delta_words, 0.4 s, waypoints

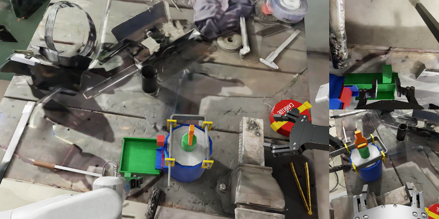R 247 607 261, -73 57 37, 46 0 89, 71. L -107 833 213, 2 92 40, -100 1 3, 35. Camera 879, 0 89 46, 100 0 0

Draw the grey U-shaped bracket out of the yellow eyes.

R right 0 L right 10 up 86 away 52 tipnear 12 ccw 22 tipright 12 open 1
